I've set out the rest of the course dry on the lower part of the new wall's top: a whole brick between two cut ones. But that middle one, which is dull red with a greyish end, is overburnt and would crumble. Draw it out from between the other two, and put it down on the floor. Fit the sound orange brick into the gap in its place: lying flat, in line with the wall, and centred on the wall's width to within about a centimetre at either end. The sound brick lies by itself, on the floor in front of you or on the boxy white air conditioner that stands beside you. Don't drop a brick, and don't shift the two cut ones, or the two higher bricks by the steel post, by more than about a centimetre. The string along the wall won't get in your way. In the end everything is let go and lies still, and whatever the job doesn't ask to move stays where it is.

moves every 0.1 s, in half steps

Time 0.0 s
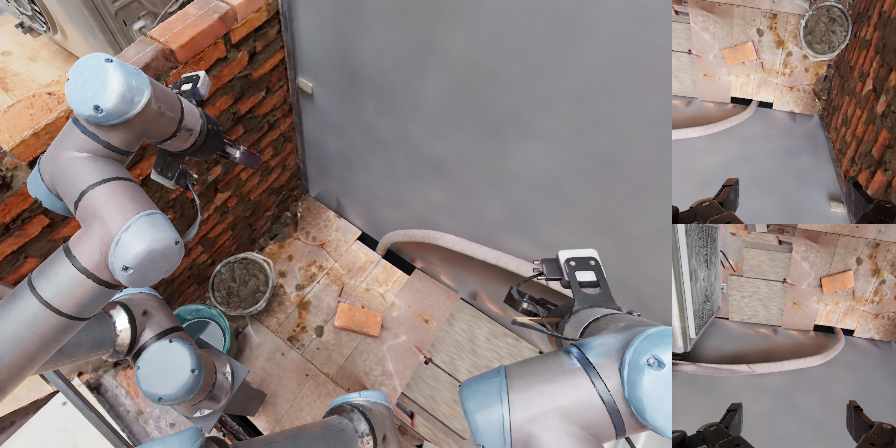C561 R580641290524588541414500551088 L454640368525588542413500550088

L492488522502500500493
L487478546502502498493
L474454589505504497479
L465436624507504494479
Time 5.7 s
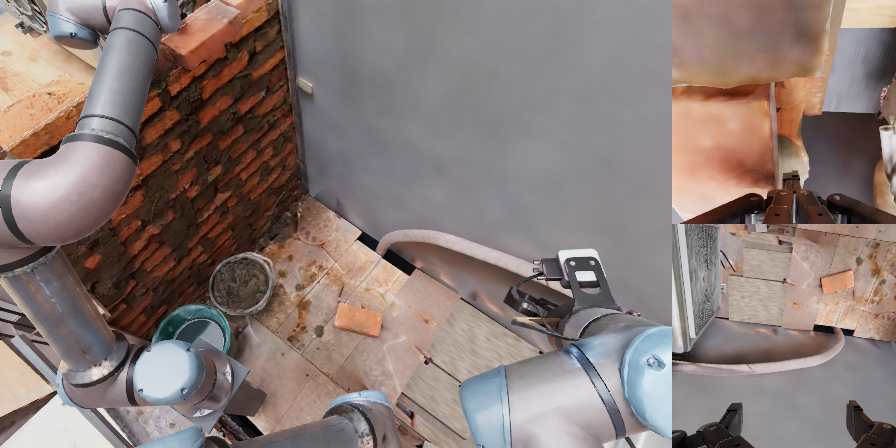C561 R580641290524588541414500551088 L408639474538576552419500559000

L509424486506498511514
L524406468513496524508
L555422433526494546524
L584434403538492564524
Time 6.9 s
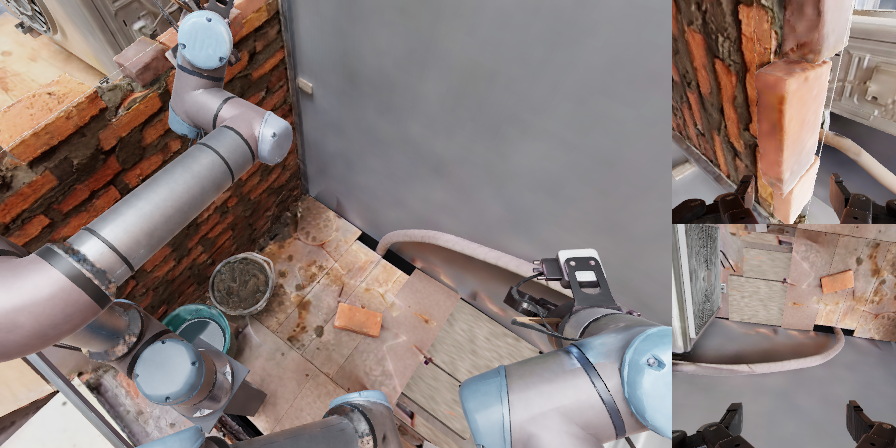C561 R580641290524588541414500551088 L434628445477546586452418531066

L499570494548490582512
L489578504542490575511
L483574508538490565509
L482570510533490558509
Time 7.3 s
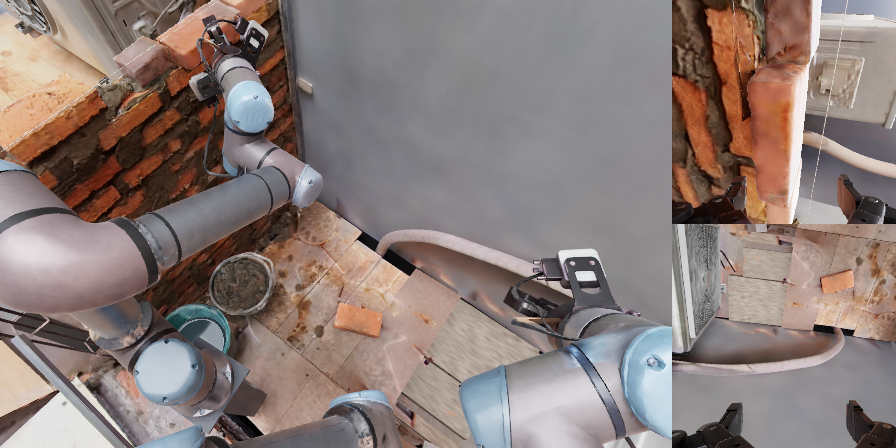C561 R580641290524588541414500551088 L434635446463518591480403511077

L483560508526492548506
L485552507520494539506
L489538504514496526500
L493526504510496516500
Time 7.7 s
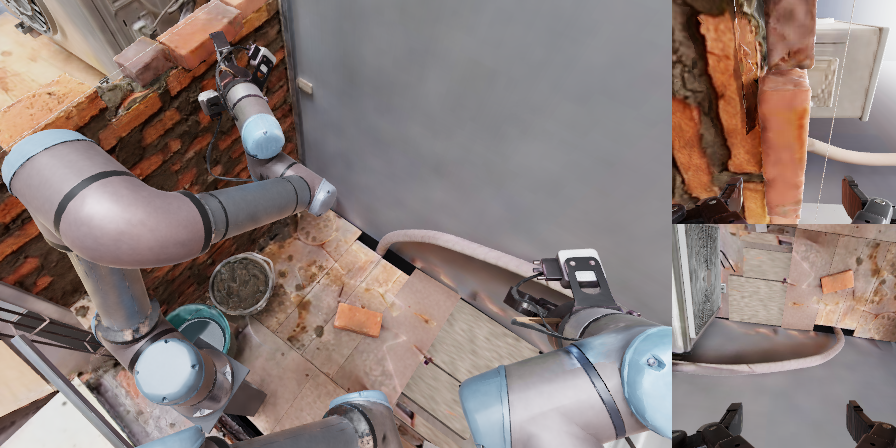C561 R580641290524588541414500551088 L433641447459502591497400501083

L494516501504498509500
L496510501
L496506501
L498506500
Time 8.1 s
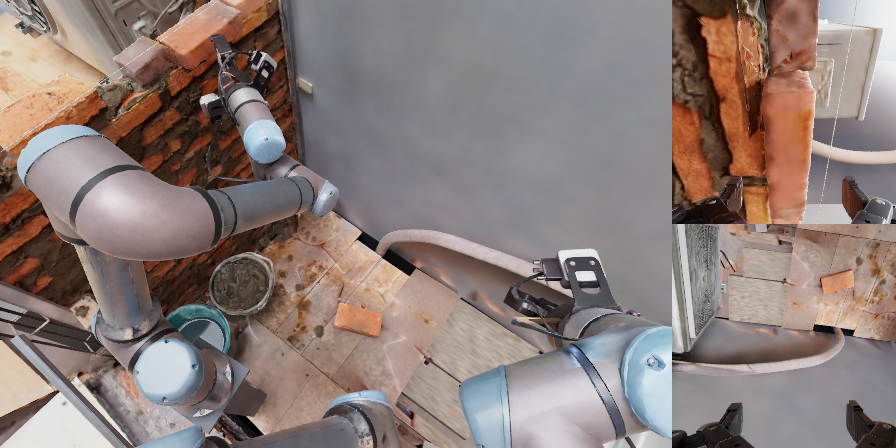C561 R580641290524588541414500551088 L433642447459500591500400500083

L498504500
hold
hold
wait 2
L490500522500500500494
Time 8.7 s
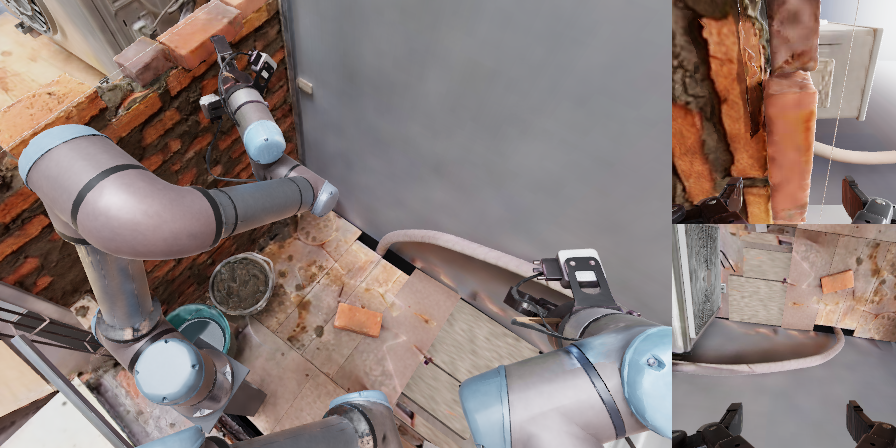C561 R580641290524588541414500551088 L432643447459500591500400500083

L480498543500500500494
L471498567500500500487
L464496583502500500488
L464496581502500500493
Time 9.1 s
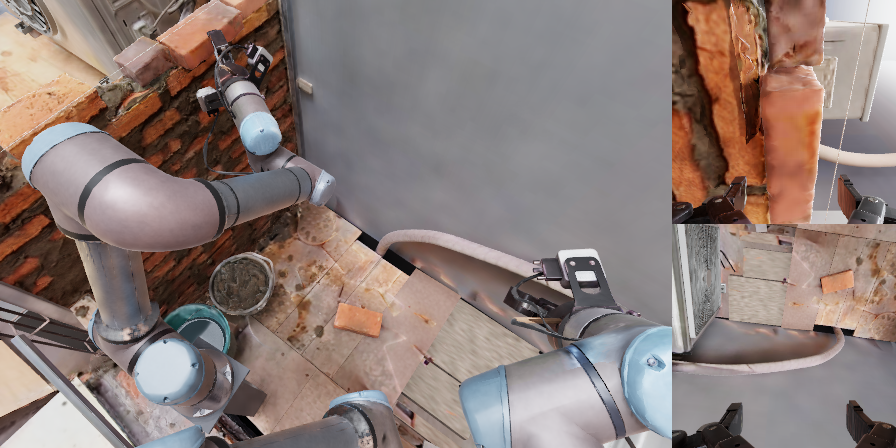C561 R580641290524588541414500551088 L429643454458500591500400500074

L467496574502500500493
L477496554
L485498536
L492498520500500500460
